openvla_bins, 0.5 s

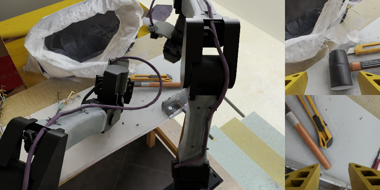R 102 -136 845, -15 43 89, 44 -78 45, 36. L -90 -44 828, -7 -41 91, 98 15 14, 62. Camera 701, 0 -63 -78

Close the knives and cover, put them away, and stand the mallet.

128 128 128 128 128 128 96 128 128 128 128 128 126 168
